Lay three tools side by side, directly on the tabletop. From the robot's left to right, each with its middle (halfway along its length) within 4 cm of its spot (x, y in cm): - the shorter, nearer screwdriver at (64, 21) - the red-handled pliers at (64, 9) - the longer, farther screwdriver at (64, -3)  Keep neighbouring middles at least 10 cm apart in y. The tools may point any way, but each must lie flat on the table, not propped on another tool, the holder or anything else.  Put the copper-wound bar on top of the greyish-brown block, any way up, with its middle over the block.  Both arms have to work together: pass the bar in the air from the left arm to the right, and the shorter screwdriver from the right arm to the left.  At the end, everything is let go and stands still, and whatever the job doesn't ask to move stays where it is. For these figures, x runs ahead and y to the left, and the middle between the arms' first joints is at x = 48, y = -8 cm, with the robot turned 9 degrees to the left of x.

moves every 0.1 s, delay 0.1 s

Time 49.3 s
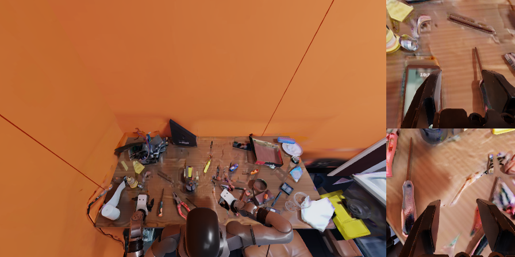C549 R535741316448574543562497579041e583681272 L420744319504563577600504492045e435718241

hold
hold
hold
hold
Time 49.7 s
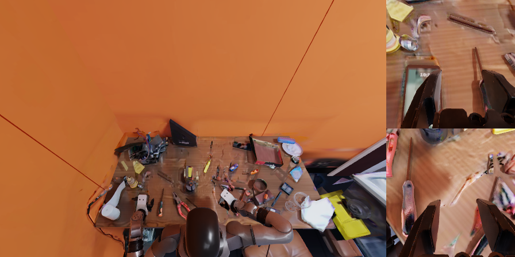C549 R535741316448574543562497579041e583681272 L420744319504563577600504492045e435718241

done
